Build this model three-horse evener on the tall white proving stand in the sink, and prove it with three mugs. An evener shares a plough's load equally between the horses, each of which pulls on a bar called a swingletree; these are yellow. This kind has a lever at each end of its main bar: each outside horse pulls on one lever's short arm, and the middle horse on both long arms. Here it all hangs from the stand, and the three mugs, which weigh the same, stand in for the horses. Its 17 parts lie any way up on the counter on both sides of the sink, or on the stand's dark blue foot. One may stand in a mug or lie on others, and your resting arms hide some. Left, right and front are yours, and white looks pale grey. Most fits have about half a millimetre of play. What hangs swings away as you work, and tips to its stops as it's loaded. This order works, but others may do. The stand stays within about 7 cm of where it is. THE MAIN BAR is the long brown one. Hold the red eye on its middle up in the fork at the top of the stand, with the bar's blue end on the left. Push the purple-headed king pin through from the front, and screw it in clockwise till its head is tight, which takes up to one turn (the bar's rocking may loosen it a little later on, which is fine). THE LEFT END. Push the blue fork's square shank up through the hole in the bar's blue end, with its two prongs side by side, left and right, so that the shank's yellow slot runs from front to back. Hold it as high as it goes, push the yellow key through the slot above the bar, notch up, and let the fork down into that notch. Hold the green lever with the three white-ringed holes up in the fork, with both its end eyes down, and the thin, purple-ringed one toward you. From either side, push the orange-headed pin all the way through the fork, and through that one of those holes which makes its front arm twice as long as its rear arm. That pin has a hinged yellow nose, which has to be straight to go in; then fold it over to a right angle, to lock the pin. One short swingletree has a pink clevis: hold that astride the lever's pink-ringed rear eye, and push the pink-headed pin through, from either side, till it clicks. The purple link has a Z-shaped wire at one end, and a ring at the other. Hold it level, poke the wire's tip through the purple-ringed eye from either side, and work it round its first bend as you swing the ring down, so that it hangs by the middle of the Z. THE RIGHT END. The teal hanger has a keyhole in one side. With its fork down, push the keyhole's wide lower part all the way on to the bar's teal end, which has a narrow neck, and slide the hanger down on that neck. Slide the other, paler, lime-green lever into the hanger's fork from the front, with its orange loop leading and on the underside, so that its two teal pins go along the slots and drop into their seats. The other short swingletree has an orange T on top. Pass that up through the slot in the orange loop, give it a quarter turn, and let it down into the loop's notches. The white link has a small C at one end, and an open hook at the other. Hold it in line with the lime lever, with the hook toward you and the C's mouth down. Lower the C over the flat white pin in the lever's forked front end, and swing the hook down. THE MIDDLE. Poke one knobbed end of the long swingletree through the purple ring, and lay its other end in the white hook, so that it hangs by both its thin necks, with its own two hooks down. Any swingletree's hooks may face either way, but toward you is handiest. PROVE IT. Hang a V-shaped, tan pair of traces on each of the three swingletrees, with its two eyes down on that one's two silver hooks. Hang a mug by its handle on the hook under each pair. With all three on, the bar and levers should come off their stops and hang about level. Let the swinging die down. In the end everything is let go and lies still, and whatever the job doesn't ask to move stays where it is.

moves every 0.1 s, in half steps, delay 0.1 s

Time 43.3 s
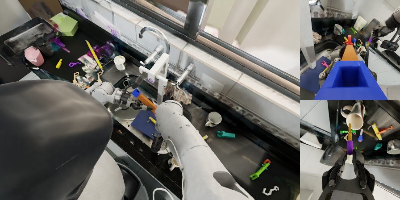C564 R535686279537585463530527592017e527585235 L502691333595506469477448418020e374698312

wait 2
R481492504501514509490 L521486495504496485490
R464484509503528518490 L542470489506494471490
R462478515504530519490 L550468481504496465490
R463478514504530519490 L550468484505496466490
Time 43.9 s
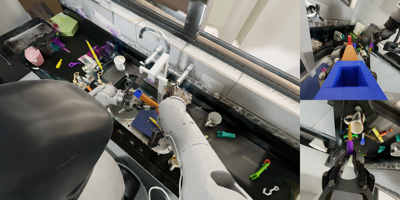C564 R530684280524588459539530587017e525584235 L508687332596494472472454415020e379701309

R463476514504530519490 L543468488507498468490
R466476515504530519490 L537464493508502467490
R463478514504530519490e510502493 L524466502509506469490
R462478513504530519490e519508489 L513466508512508472490
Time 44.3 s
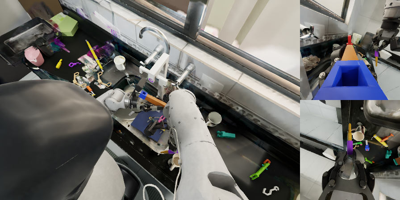C564 R522679283500591459553535578016e523582235 L516680330591472471462468413020e389703306

R461480514504532522490 L497466520514512475490e518480559
R461480514504532522490 L486464525517516475490e505466585
R462478513502532520490 L472470533518516480490
R464478511502530520490e528510477 L464470536516516481490
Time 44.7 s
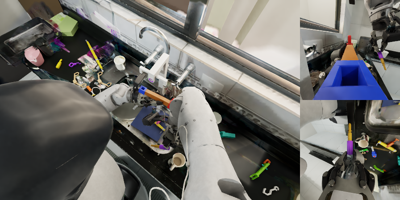C564 R513675286477590464563543565016e526583233 L514671333581457459449485415020e392698317

R468480511504528519490e534514475 L455478540511512485490e460412615
R465482510504524519490 L451482541506508488490
R471486508503520515490 L459488532503504490490
R476486508502518513490 L457486533503502490490
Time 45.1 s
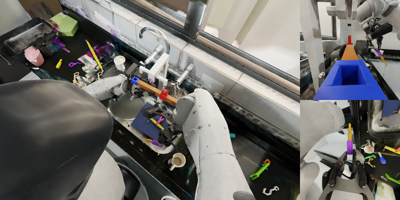C564 R507671289459587472568550553016e530584229 L505665341571449452442497419020e386684336

R475486506502520516490 L450484536499502488490e478450538
R475486506502520516490 L444482543499502488490e480448537
R471482508502524520490 L470494524
R467480512503526525490e528514470 L493502507
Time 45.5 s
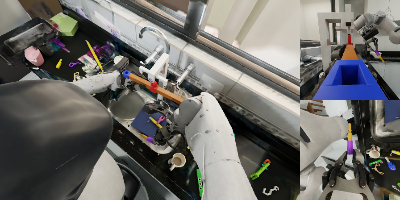C564 R502668290446582480569557544016e532585225 L496661348566443451441501419020e383676342

R469480512503526525490e529518469
R469478512503526528490 Le500474517
R472478513504524529490 Le500468520
R475480513505524531490
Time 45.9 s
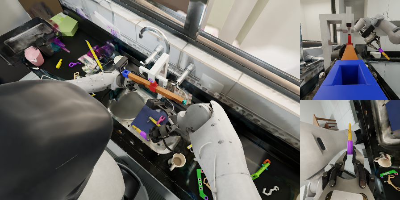C564 R496663293429570494565569533016e537588220 L495661349565443451441501420020e383673344

R478480514503522532490
R479480512503522532490
R481480514503522532490 Le503472518
R482480513505520534490 Le503468518
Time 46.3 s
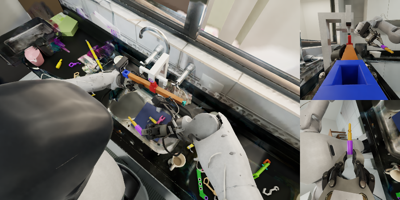C564 R492659297415553509553581526016e542592215 L495661349566443451441501420020e382672345

R481480514505520534490e534542475
R481482514505520534490e533544474
R479478512505520534490
R482478513503520535490
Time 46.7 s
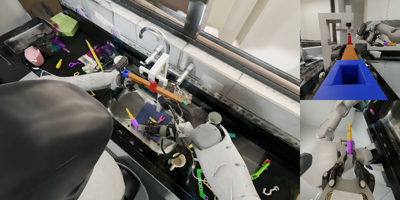C564 R489655300408531524537590522016e547599211 L495661349566443450440501420020e383669347

R484480512503518535490 Le504478512
R485484513503518535490 Le504478512
R486486515503520535490
R488486514502520533490e525552484
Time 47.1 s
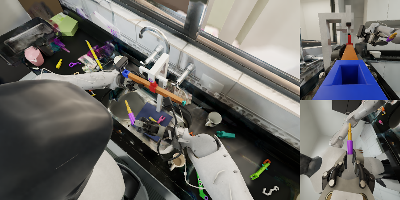C564 R486651303408508538517596522016e551605208 L495661349566443450440501420020e383666348

R491488511500518534490e527558486
R494484512501518536490
R495488514501518536490
R494490512500518534490 Le503484508
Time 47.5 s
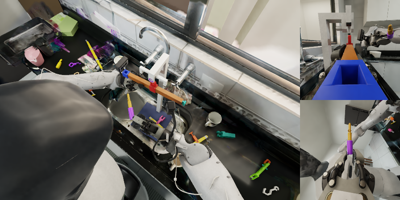C564 R485649307415485551496597522016e555615207 L495661349566443450441501420020e383666348

R495494514500516534490e519566499 Le503484508
R498492514500516534490e520576498
R503492515498518538490
R502494513499516536490
